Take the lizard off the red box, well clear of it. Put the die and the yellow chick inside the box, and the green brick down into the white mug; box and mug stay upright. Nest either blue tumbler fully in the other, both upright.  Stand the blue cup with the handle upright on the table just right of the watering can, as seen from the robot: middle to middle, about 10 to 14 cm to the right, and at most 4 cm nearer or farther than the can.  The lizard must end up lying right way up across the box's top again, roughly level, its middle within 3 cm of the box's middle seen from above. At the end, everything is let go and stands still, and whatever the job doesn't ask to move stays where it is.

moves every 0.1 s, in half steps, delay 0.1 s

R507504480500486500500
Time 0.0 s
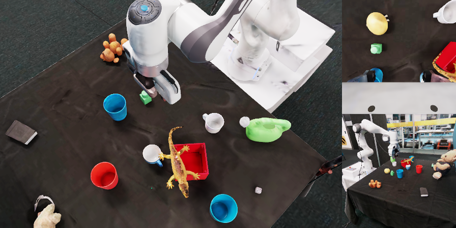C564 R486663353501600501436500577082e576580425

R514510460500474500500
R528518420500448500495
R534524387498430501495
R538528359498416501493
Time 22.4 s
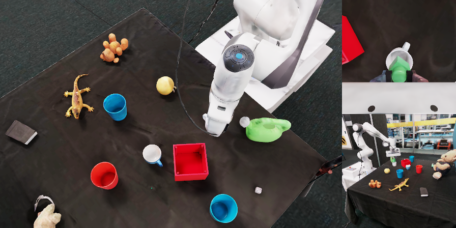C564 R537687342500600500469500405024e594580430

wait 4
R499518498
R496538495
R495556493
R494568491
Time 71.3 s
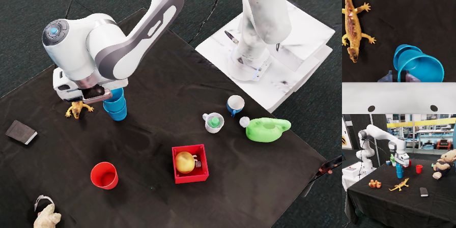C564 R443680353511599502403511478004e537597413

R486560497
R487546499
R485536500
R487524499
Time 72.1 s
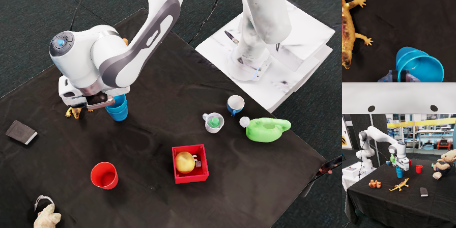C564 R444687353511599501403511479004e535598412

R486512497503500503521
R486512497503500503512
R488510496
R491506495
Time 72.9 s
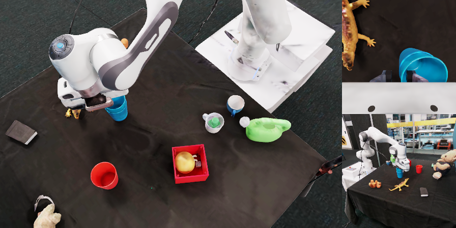C564 R441688353509600502403509479024e534599412

R498414512
R489380522
R452416541499496503516
R418468557498494505516
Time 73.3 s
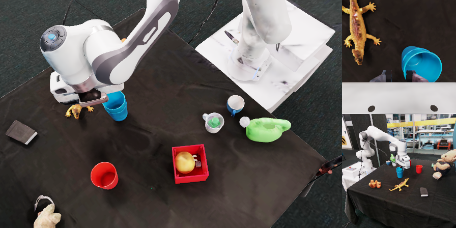C564 R438676353507600502402508480033e533599412

R395534571497488508519
R380584572498486505512
R380612562495486504514
R387620550493486505510
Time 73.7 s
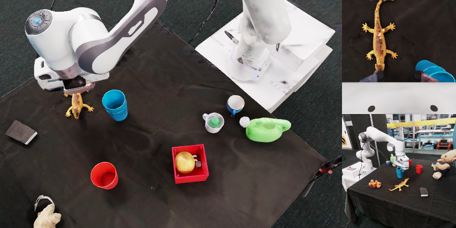C564 R420685365502600503403502477058e526606413

R418598531494488502506
R447572517494490502500
R471540508496492502500
R484518504496492502500
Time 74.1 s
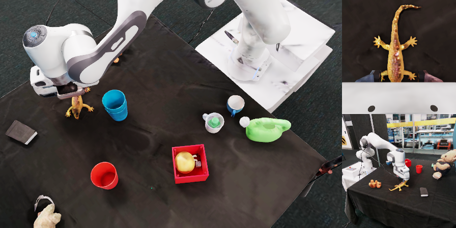C564 R412698368500600502403501475061e518615413

R491502506496492502500
R496494506496492500500
R499494507497492499500
R499496507497494499500
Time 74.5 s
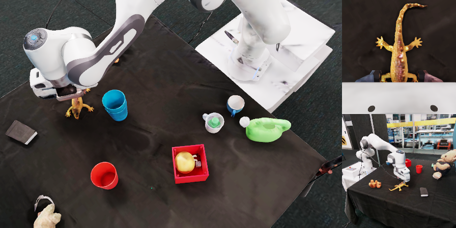C564 R411699368500600501403500475061e517616412

R500496506497494499500
R500496506497494499500
R501498508497494499500
R500498506
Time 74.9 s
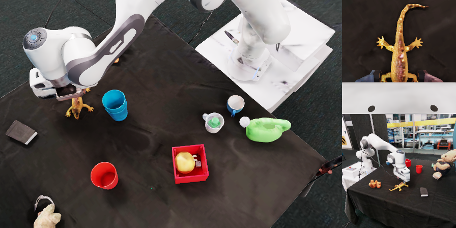C564 R411699368500600501404500473061e517616413

R502498504
R504498500
R505498496
R505498496
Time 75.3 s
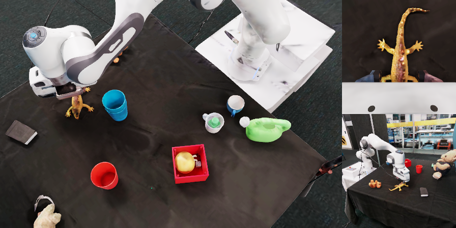C564 R410698369500600501404500472061e517616413

R505498496
R504498498
hold
hold
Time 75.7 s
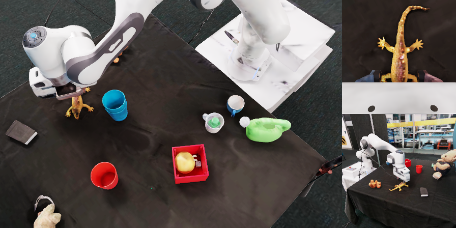C564 R411698369500600500404500472061e517616413

hold
hold
hold
R504500500
R504500500
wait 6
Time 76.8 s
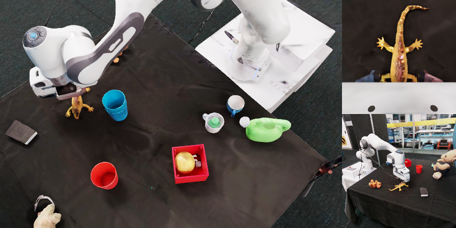C564 R411698369500600500404500472061e517616413

hold
hold
hold
hold
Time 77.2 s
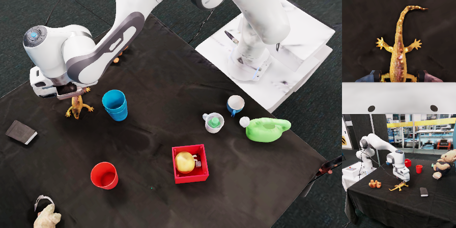C564 R411699369500600500404500472061e517616413

hold
R497516499
R496532500
R496548500
R493562499
R491564499
R488564498
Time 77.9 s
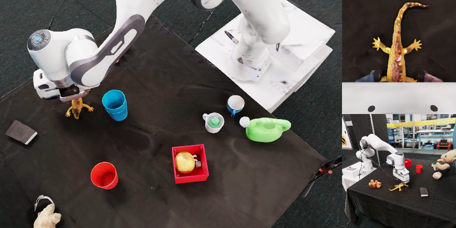C564 R412704369501600500404501472061e517616413

R487550499
R487538499
R487524499
R487516499
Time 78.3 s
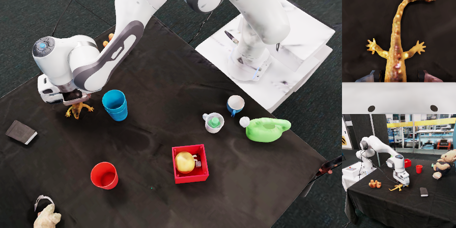C564 R412710369501600499404501472061e516618413

R487512499503500501495
R487512499503500501495
R488512496503500501490
R488508496501500502490
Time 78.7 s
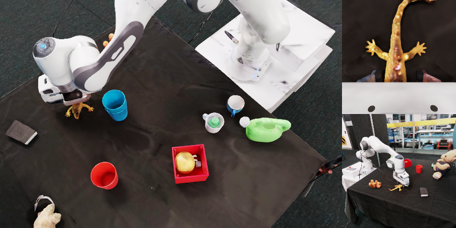C564 R412710369501600499404501472053e515619413

R489506494501500502490
R491502495503500501490
R494498496503500501490
R497498499503500501490
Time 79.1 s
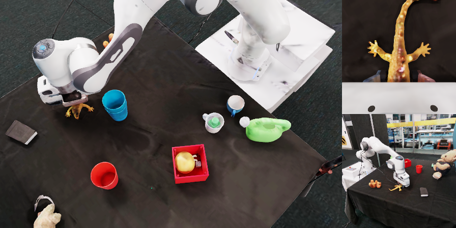C564 R411711368500600499404500472036e514620413

R501498502502500499490
R503498503502500499490
R503498503502500499495
R503498503502500499495
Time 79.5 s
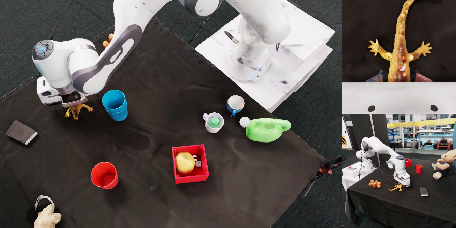C564 R410711368500600499404500472034e514621412

R503474503502500499495
R503450503502500499505
R505406502
R509368501
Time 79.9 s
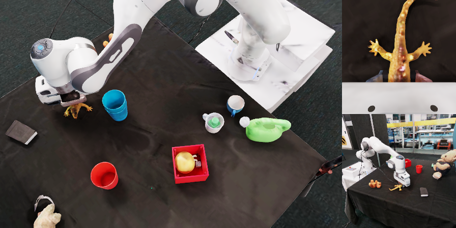C564 R410708369500600500404500472034e515619412

R527338491
R544324480
R578342458497502499500
R608366441
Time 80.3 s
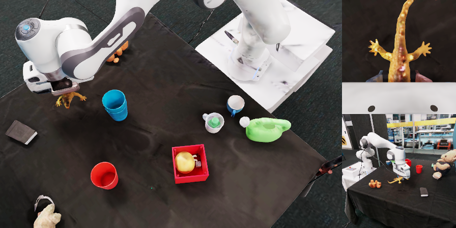C564 R411684367499600502404499471034e521612412

R640416424497504497500
R663456417496506495500
R678488417496506495500
R679504421496506495500
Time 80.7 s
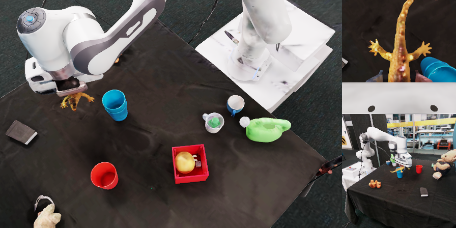C564 R429672353499600503404500472034e532601411

R678510423495506498500
R675510427494508500500
R673510427494508500500
R673508427494508500500
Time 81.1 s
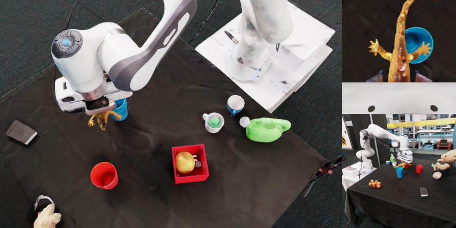C564 R452674339500600503404501473034e543594409

R672506428494508500500
R670506429494508500500
R668506430494508500500
R666506430494508500500
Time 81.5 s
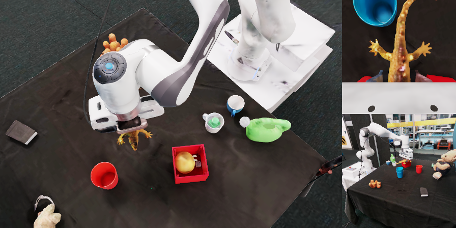C564 R478676323500600503403501475034e553589407

R663508429494508500500
R662510430494508500500
R654518433494508500500
R647526438494506500500
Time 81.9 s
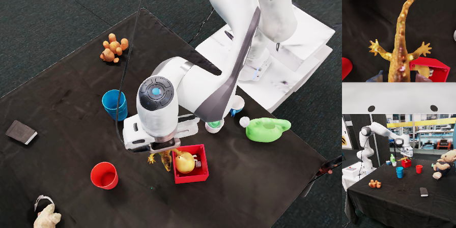C564 R501678310500600502403501477034e559588405

R611534459496506500500
R575536478496506500500
R541532494496506502500
R522528500496504502500
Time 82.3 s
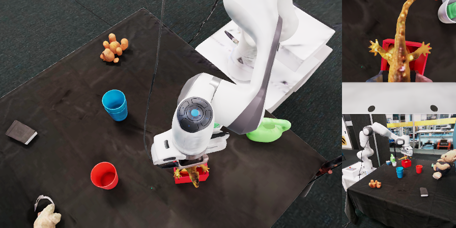C564 R512682305501600502403501478034e561588404

R513522501
R512516502
R510512503
R510510503
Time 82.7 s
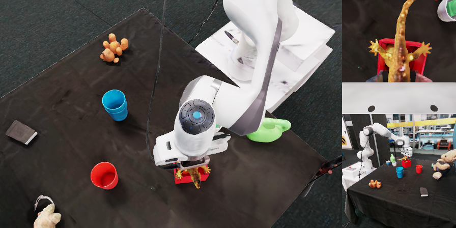C564 R512683305501600502402501478034e560588404

R510508503
R510508503
R510506503
R508502503
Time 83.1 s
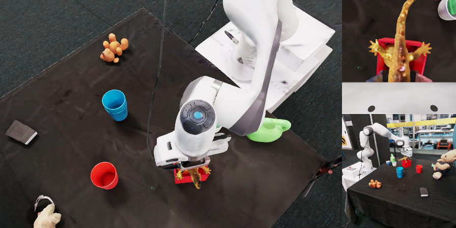C564 R513685304501600501402501479034e561588403

R504498505
R500496504
R498494505
R498494505
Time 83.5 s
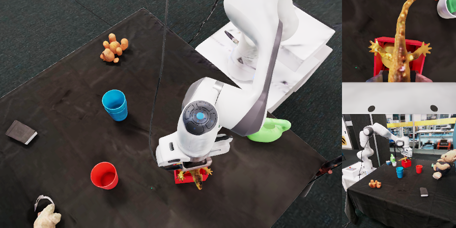C564 R514685304500600500402500479034e561588404

R498494505
R498494505
R500496504
hold
hold
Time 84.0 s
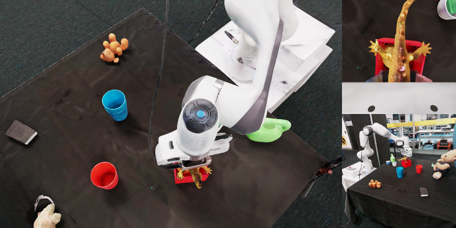C564 R514684305500600500402500479034e561587404

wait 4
R497518497
R494534496
R494542496
R494546491
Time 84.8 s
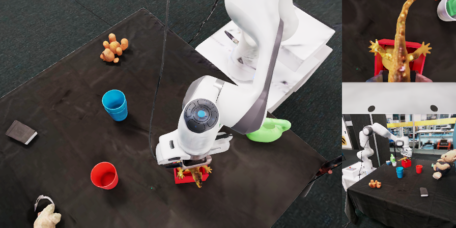C564 R514687306499600501402499478034e561588404

R495538489
R495528487
R495520487497502499523
R493514488497502499523
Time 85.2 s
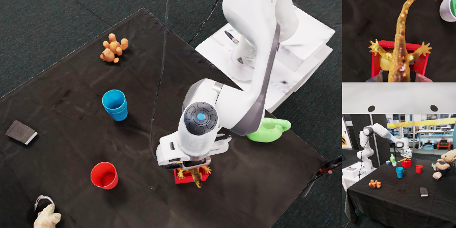C564 R514689306499600501402500478043e560588403

R493514488497502499513
R494514490
R494512491
R495506493
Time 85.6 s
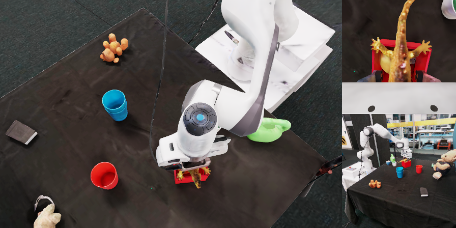C564 R513691305500600500402500479056e559588403

R498500494
R498472496
R502446499
R503406503
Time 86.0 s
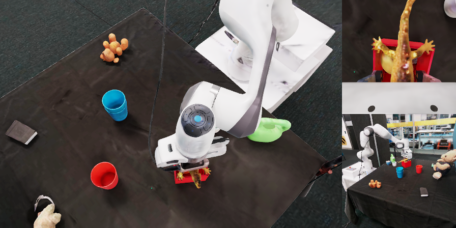C564 R512690304499600499402499480056e559589403

R508372510
R513366512
R521376513
R523418514501496493500
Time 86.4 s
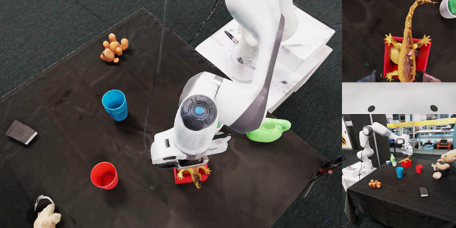C564 R510672303496600500402496482056e563587405

R525456514501494491500
R522482512501494491500
R522492511501494491500
R522494511501494491500
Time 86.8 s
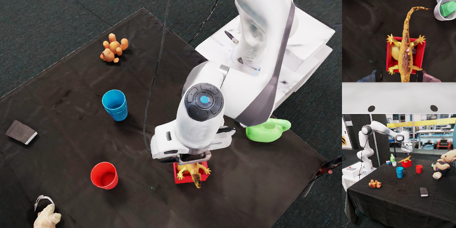C564 R511669304496600500402496482056e565586407

R522494511501494491500
R516492508500494494500
R512490508
R506492509
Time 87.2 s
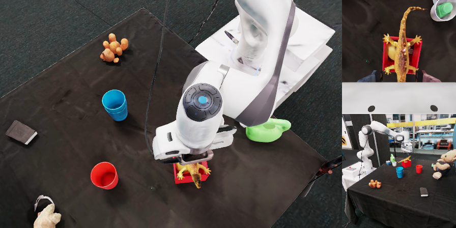C564 R513669304500600500402500479056e565585407

R503494507
R501498508
R500502506
R500504504
